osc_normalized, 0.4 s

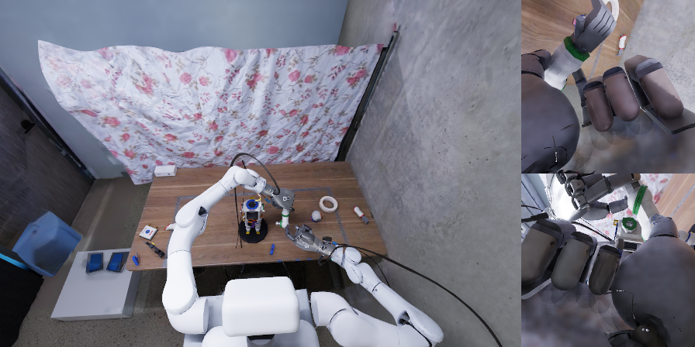R 399 -185 262, 94 29 -17, 15 -81 -57, 44, tips -49 -128 238, -48 -183 242, -20 -140 138, -1 -142 133, 16 -149 128. L 508 -162 263, 47 -23 -85, -19 -97 15, 25, tips -84 145 212, -84 185 218, -43 152 124, -25 150 119, -8 162 111. Camera -118 13 1284, 65 -4 -76, -6 -100 1

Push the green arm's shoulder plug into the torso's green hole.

[0.023, 0.135, 0.396, 0.157, 0.365, 0.202, 0.00, 0.000, 0.000, 0.000, 0.000, 0.000, 0.000, 0.000, 0.000, 0.000, 0.000, 0.000, 0.000, 0.000, 0.000, 0.000, -0.152, 0.415, 0.334, -0.103, 0.258, 0.248, 1.00, 0.000, 0.000, 0.000, 0.000, 0.000, 0.000, 0.000, 0.000, 0.000, 0.000, 0.000, 0.000, 0.000, 0.000, 0.000]
